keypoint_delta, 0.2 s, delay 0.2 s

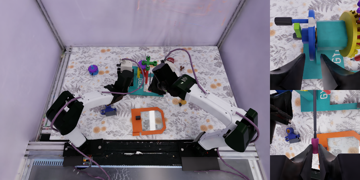R 72 739 453, -29 73 62, 90 42 -8, 12. L -56 813 582, 9 37 93, 100 1 -10, 28. Camera 965, -1 86 51, 100 1 0

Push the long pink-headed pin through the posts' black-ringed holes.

R490481497500494503477486506 L500499500472500504527501498
